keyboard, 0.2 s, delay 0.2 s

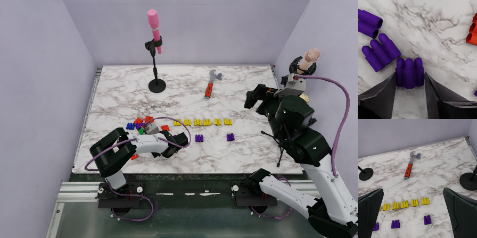R 291 544 420, 3 15 99, 98 18 -6, 87. L -113 927 380, -45 71 54, 78 2 63, 38. Camera 947, 0 86 51, 100 0 0

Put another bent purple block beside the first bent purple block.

L> d16 r20 w1 e2 x17
